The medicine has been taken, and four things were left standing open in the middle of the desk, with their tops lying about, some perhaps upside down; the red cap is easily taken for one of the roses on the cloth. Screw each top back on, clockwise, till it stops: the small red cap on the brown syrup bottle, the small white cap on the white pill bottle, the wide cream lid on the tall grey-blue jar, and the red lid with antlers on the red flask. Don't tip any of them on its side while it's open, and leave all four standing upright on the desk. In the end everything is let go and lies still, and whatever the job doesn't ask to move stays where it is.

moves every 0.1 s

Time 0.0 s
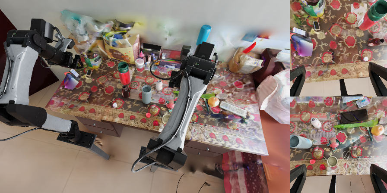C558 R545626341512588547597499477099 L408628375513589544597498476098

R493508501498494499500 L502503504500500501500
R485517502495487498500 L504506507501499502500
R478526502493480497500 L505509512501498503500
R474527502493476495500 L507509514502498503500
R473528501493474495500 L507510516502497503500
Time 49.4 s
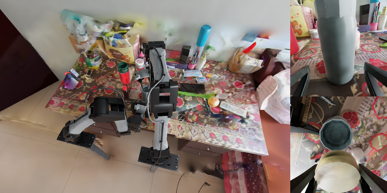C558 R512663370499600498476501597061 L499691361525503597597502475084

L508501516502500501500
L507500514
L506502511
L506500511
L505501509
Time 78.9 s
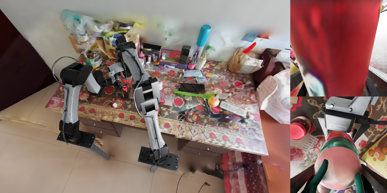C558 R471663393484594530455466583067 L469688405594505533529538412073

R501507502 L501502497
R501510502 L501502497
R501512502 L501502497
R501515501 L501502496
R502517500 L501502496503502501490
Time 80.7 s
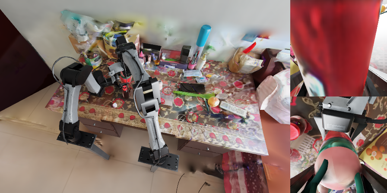C558 R471663394484593533456463582067 L469688405594505533530535411073

R500515502494508501505 L501502495503503501490
R499515504491516502500 L501502496503503501490
R499514504490527506500 L501502496503502501490
R500515504491535509500 L501502496503502501490
R500515502492540511500 L502502495504503501490
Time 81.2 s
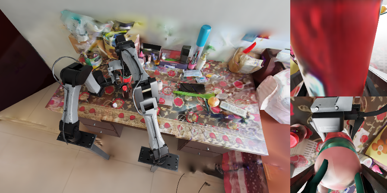C558 R470663395485594530478467592067 L468688405594505534530533411073

R500515502491542512500 L502502495505503501490
R501516501491544513500 L502502495505503501490
R501515501491545513500 L502503495504503501490
R501516501490545513500 L501503495504503501490
R501516500490545513500 L501503495504503501490
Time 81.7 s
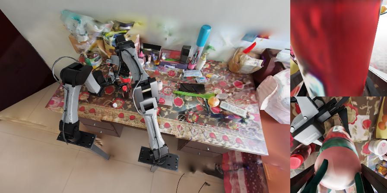C558 R470663395485594531530474592067 L468688405594505534530533411073

R501516501491545513500 L501503495504503501490
R501516500490545514500 L502503495504503501490
R501514500491545514500 L502503495503503501490
R501512500492544513500 L501503496503502501490
R501511500491544513500 L501503496502502501490
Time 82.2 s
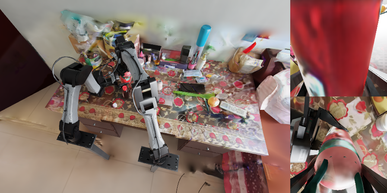C558 R470664395486594530575490565067 L468688405594505533530534411073

R501511500491544513500 L501503496502502501490
R501511500492545514500 L501503496503502501490
R500511500492545514500 L501503497503502501490
R500512500491545514500 L501503497502502501490
R500512500491545514500 L501503496502502501490
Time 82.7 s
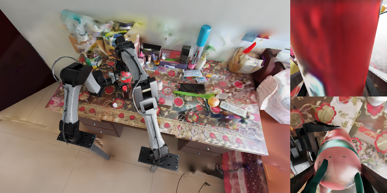C558 R470664395487594531598508519067 L468688405594505533530535411073

R500511500493533510500 L501503496503502501490
R500512500495520506500 L501503496503502501490
R500512500496511503500 L501503497502502501490
R500511500497507501500 L501503497502502501490
R500511500497505501500 L500503497503502501490
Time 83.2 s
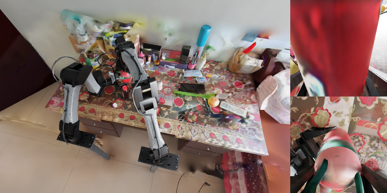C558 R470664395487594531599514499067 L468688405594505533530535411073

R500511500497504500500 L501502496503502501490
R500511500497504500500 L501503496503502501490
R500511500498503500500 L501503496503502501490
R500511500498502500500 L501503497502502501490
R500511499 L501503497502502501490
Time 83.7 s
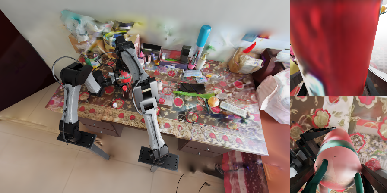C558 R470664396487594531599515496067 L468688405594505533530534411073

R501511499 L501503496503502501490
R501511499 L501502496503502501490
R501511499 L501503496503502501490
R501510498496507501500 L501503497503502501490
R501508498495514503500 L501503497503502501490
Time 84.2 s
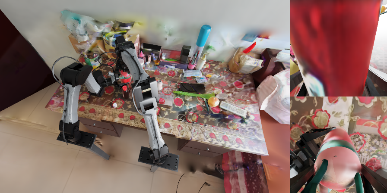C558 R470664396487594531598516492067 L468688405594505533530534411073

R500508498494528508500 L501503496503502501490
R500508499492539512500 L501503496503502501490
R500509498491547514500 L501503496503502501490
R500508498490552516500 L501503497503502501490
R501508498492539511500 L501503497503502501490
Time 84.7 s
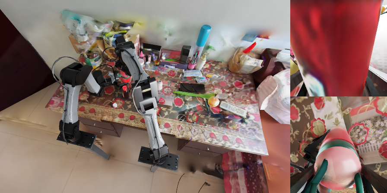C558 R470664396486594531581528449067 L468688405594505533530534411073

R501508498494525507500 L501503497503502501490
R501508498496514503500 L501503497503501501490
R501508498497508501500 L501503497504501501490
R501508498497505500500 L501503497504501501490
R501508498497504500500 L501503498504501501490
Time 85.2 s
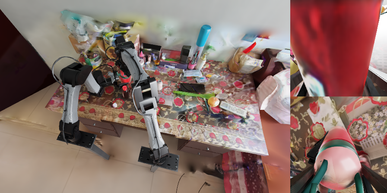C558 R470664396486594531572531438067 L468688405594505533530533410073

R501508498497503500500 L501503498504501501490
R501508498497503499500 L501503497504501501490
R501508498498502499500 L501503497503501501490
R501508498 L501503497503501501490
R501508498498502499500 L501502498504501501490
R501508498497502499500 L501502498504501501490
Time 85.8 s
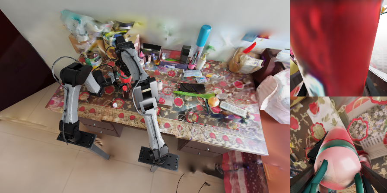C558 R470664396486594531571531437067 L468688405594505533529534411073

R501508498497502499500 L501502498504501501490
R501508499497509501500 L501503498504501501490
R501508499496516504500 L501503498503501501490
R501508498494527508500 L501503497503501501490
R502508499492538512500 L502503498503501501490
R503508500491547514500 L502503499503500501490
R504507501490551516500 L503503500
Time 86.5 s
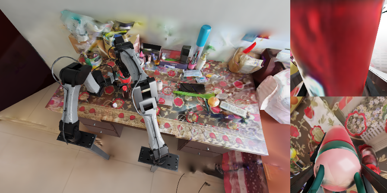C558 R468665395487595530551532420067 L468688404595505531527535410073

R505499499493540512500 L503503500
R507490497495528508500 L503503500
R509490499496522506500 L503503502503498501490
R509490502498519505500 L502502504505496501490
R509490503499517505500 L502502506505495502490
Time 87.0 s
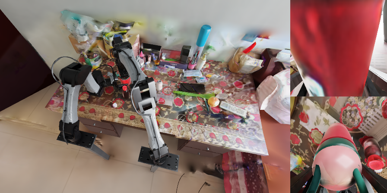C558 R467665393487595527536530412067 L468688403596505526524531408073

R510490503500516505500 L502502507506495502490
R510490503500516505500 L502502507506494502490
R510491502499515505500 L502502507506494502490
R510491502499515504500 L501502507506494502490
R509491503500514504500 L501501508506494502490
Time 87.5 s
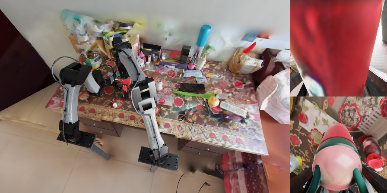C558 R467665393488596527534529410067 L468688402597505525522530407073

R508491504501513504500 L501502509507493502490
R508491505501511504500 L500501512507492502490
R507492504501510503500 L500501512508491502490
R507492504501509503500 L499501512508491502490
R507492505502507502500 L498501514508490502490
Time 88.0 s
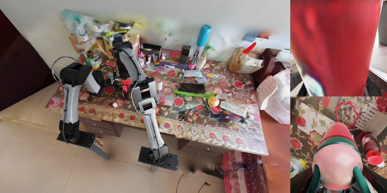C558 R468665392487596525524528407067 L469688400597505522520529406073

R506492505503502500500 L497501515509490502490
R505492505503501499500 L497501515509490502490
R505493504503500498500 L497501515509490502490
R504493504504499498500 L496502515508490502490
R504493505504498498500 L496502515508490502490
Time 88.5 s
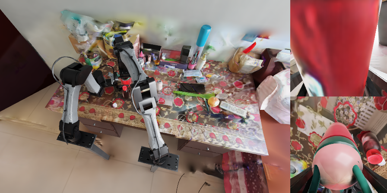C558 R468665392486596525521527406067 L470688400597505522520529406073

R503493504504498498500 L496501515508490502490
R503493504504498498500 L496501515508490502490
R503493503504498498500 L496502515508490502490
R503494503504498498500 L496501515508490502490
R503494503503498498500 L496501515508490502490
R503494503503498498500 L496501515508490502490
R502494503503498498500 L496501515508490502490
R502494503503498498500 L496501514508490502490
R502494502503498498500 L496501514508490502490
R501494502503498499500 L496501514508491502490
R500495501502498499500 L496501513508492502490
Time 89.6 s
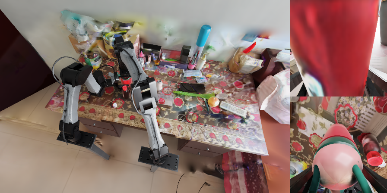C558 R469665393487596525521528406067 L470688401597505524521529407073

R500495501 L496501512508492502490
R500495501 L496502511508492502490
R500495501 L496502511508492502490
R499495501 L496501511508493502490
R499495500 L495501511508493502490
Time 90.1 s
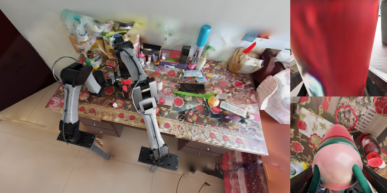C558 R470665393488596526522528407067 L470688401597505525522530407073

R499495500 L495501511508493502490
R499495500 L495501511508493502490
R499495501 L495501511508493502490
R499495501 L495502511508493502490
R499495501 L495502510508493502490
R499495501 L495502510508493502490
R499496500 L495502510507494502490
R498496500 L495502510507494502490
R499496500 L495502510507494502490
R499498500501500501532 L497502506505496501490
